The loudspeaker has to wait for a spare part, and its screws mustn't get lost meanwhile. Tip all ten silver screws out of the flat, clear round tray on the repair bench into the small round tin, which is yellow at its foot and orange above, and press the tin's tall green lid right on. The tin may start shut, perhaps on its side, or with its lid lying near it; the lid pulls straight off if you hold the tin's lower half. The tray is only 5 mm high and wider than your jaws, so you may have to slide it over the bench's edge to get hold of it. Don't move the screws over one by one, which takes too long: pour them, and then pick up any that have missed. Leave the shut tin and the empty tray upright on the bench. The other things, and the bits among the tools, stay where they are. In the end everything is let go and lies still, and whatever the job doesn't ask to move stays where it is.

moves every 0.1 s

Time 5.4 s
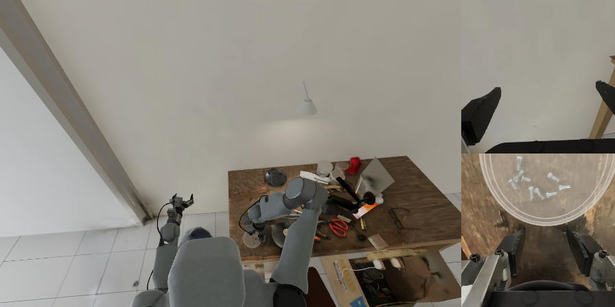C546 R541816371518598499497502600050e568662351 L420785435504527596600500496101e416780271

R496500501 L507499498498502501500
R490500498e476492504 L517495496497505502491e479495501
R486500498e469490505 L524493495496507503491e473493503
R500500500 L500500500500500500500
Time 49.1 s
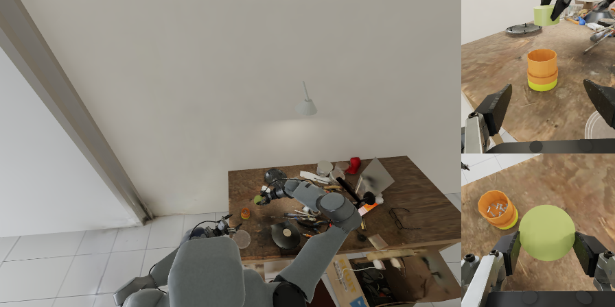C546 R536793422446581523540500592056e598675336 L507804397572527564567499426080e387765286

L501519503
R491502494500503500490 L515521514
R481503488500507500490 L529519525
R468503480499511501490 L531511529
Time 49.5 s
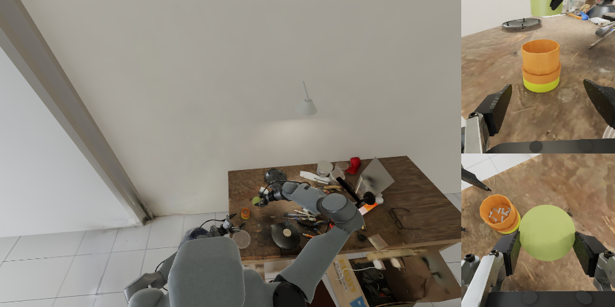C546 R533794419449582527547500588056e599674335 L515811403572527564567498426080e395769291

R462503476499512501490 L524510526
R460504473500512501490 L517509520500500501494
R460504473500512501490 L515506515501500501494
R471507478499508501490 L507503509501500501462
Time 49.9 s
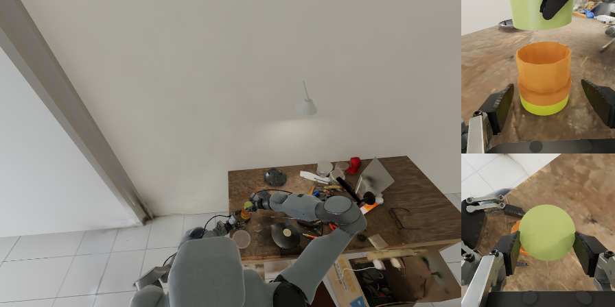C546 R519795411454581537563500578056e601674333 L522814410572527564567499426070e404770298

R482511485499503500490e501511503 L502501504500500500464
R494508495e501509502 L498500502500500500475
R497503498 L499500501500500500485
L499500501500500500485
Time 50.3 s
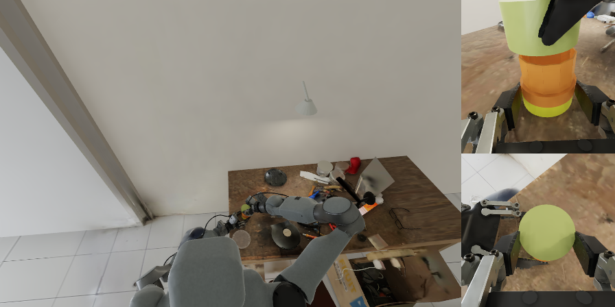C546 R516798409455581537564501577056e601677334 L522814410572527564567499425056e405770298

L499500501500500500485
hold
hold
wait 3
R501501498
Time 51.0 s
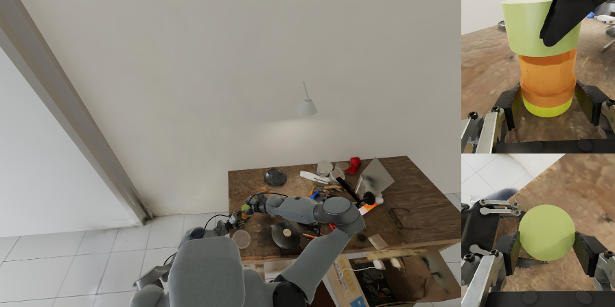C546 R516798409455581537564501577056e601677334 L522814410572527564567499425056e405770298

R504503496
R504507497
R503511498
R502512499
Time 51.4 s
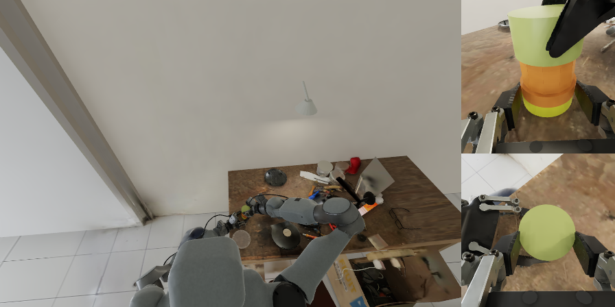C546 R516800408455581537564501577056e601678334 L522814410572527564567499425056e404770298

R503513499
R503515499
R502517498
R502515498
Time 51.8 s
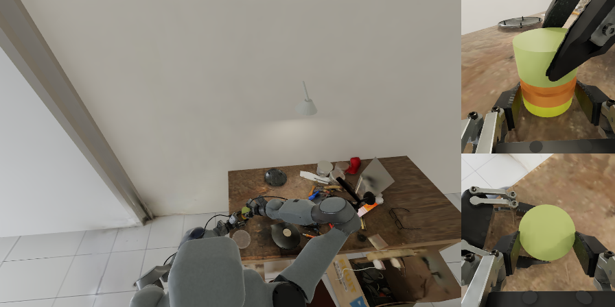C546 R516805408455581537564501577056e600680336 L522814410572527564567499425056e404770298

R502513499
R502512499
R503513497
R504509497
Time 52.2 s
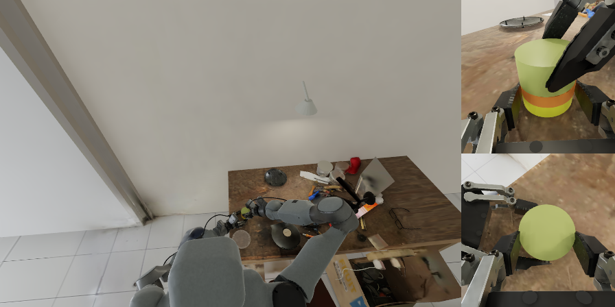C546 R515807409454580538564501577056e599682338 L522814411572527564567499426056e404770298

R505508497
R505504496 L502500499
R505499496 L502500499
R505500496 L502500499
R503500498
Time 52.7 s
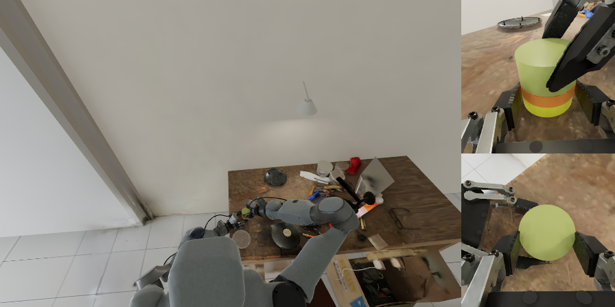C546 R516807408455581537564500577056e599681337 L523814410572527564566499425056e405770298

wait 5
L498500501
L498500501
L498501501
L498501501
R500502499 L498501501
R500504499 L498501501
R500504499500500500514 L498501501500499500514
R501503499500500500512 L498500501500499500511
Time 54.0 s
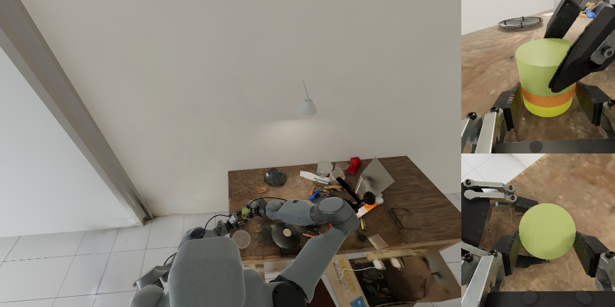C546 R517807408455581537564501577061e599681337 L522814411571527564567499426061e405770298

R501502499500500500509 L499500500500500500508
L503500497
R498500501 L503499497
R498500501 L503499497
R498500501 L504499497
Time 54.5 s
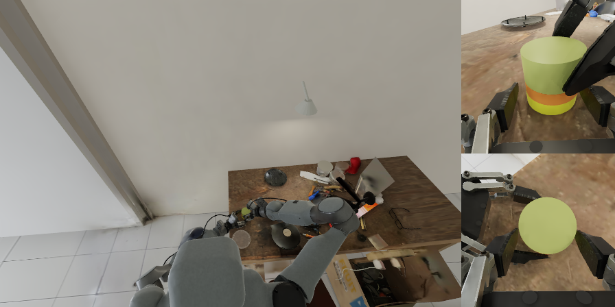C546 R517808408455581537564501576066e599682337 L521814411571528565568499426066e404770298

R498499502500500500514 L504499497500501500514
R498499502500500500514 L504499497500501500514
R499499502501500500511 L504498497501501500510
R499498502 L504498497
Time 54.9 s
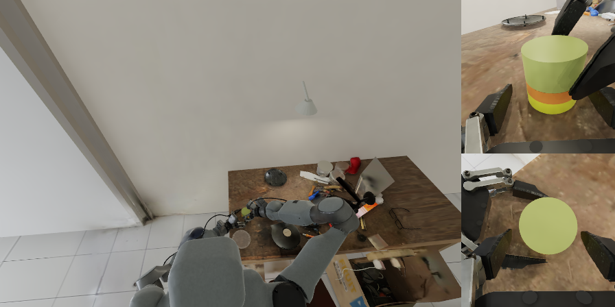C546 R517808407455581537564501577080e599681337 L521814412571528565568500426079e404770298

R499499502 L505498496
R500499503 L505498496
R500499503 L505498496
R504491499 L499495491
R508483496 L492493485
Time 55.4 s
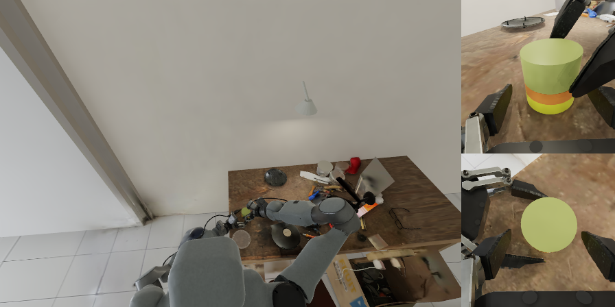C546 R518806407455581537564500577080e601680335 L520813410571527565567500426079e402770297

R514468490500500500506 L479489476499501499507
R517457485500500501506 L471483469499501499507
R514448487501500501505 L472472469500501499505
R510447488 L477463471
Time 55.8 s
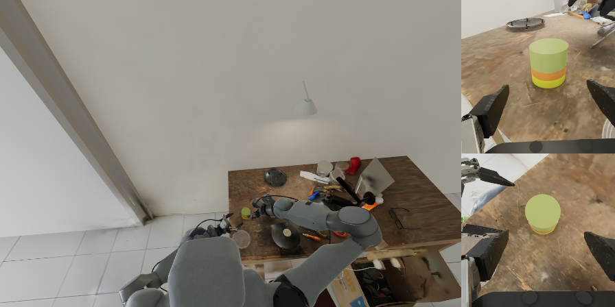C546 R525790401456582537565500576086e610675322 L508806400571528564567499426086e389766288

R505456493e519496467 L486466479
R503469496e513499477 L491475485
R500484498 L498488490
R498493500 L501496495
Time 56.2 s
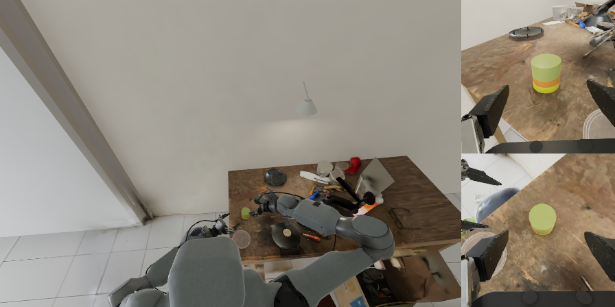C546 R527779400455581538565500576086e615673313 L503798395572527564567499426086e382763284

L503500497
L502500498
L502500498
L502500498
L502500498
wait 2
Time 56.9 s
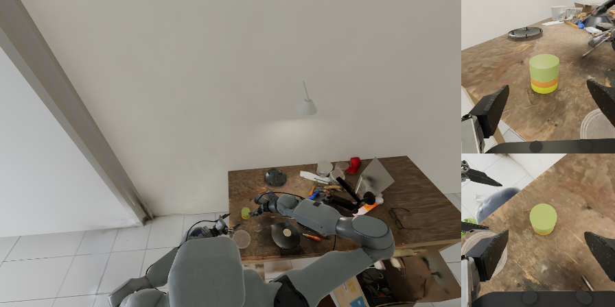C546 R526779400455581538564500576086e615673313 L504798395572527564567499426086e383763284

hold
hold
hold
hold
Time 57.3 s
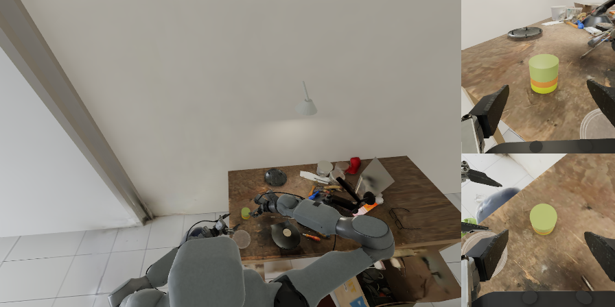C546 R526779400455581537564500576086e615673313 L504798395572527564567499426086e383763284

hold
hold
hold
hold
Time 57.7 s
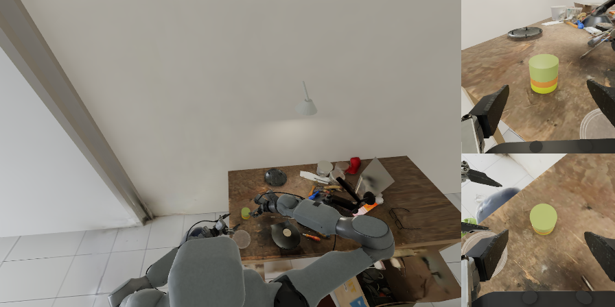C546 R526779400455581537564500576086e615673313 L504798395572527564567499426086e383763284

hold
hold
hold
hold
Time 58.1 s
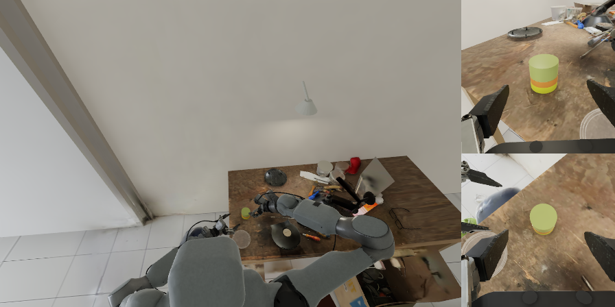C546 R526779400455581537564500576086e615673313 L504798395572527564567499426086e383763284

done
